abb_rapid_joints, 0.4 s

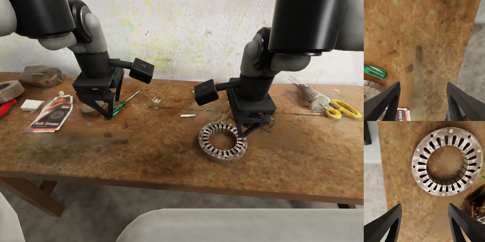R joints -83 53 -70 -141 19 78 -65, 346 -74 134, 1 0 -100, 100 1 1, 54. L joints -79 83 -66 -136 7 43 -80, 383 225 159, 1 0 -100, -100 0 -1, 55. Torso joints 480. Base. Camera 64 58 434, 70 0 -72, 0 -100 0
T_ROB_R: MoveAbsJ [-82.9,53.0,-69.7,-141.5,18.7,77.6,-65.0], vmax, fine, tool0;
T_ROB_R: g_MoveTo 54.4;
T_ROB_L: MoveAbsJ [-79.3,83.1,-65.6,-135.8,6.6,42.9,-80.0], vmax, fine, tool0;
T_ROB_L: g_MoveTo 55.3;
Set_torso [480.0];
Set_base [0.0,0.0,0.0];

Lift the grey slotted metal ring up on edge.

T_ROB_R: g_MoveTo 56.2;
T_ROB_L: g_MoveTo 56.4;
Set_base [19.6,5.1,0.0];
